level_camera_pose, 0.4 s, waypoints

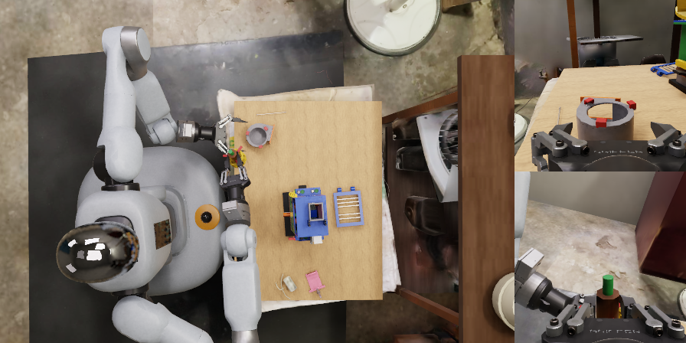R -34 1744 66, -8 52 85, 96 -19 20, 28. L 11 1934 139, 96 26 -6, -7 2 -100, 98. Camera 1992, 2 100 1, 100 -2 0
R491936266492552585596481520028 L503983285596526494493502400098

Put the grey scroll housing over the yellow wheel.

R491935267492550586596480521000 L502986286597525496495501400098
